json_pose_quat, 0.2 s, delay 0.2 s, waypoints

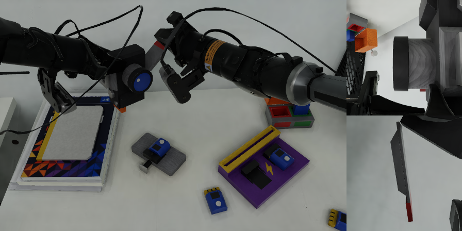R 514 66 260, 69 71 -11, -17 31 93, 0. L 467 160 237, 51 -65 -57, 76 65 -5, 38. Camera 6 29 581, 67 3 -74, 0 -100 -4
{"right": {"position": [0.514, 0.066, 0.260], "rotation": [0.356, 0.156, 0.729, 0.564], "gripper": 0.000}, "left": {"position": [0.467, 0.160, 0.237], "rotation": [0.411, 0.361, 0.809, -0.215], "gripper": 0.038}}

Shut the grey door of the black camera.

{"right": {"position": [0.535, 0.067, 0.223], "rotation": [0.350, 0.157, 0.732, 0.563]}, "left": {"position": [0.468, 0.161, 0.237], "rotation": [0.413, 0.360, 0.809, -0.215], "gripper": 0.022}}
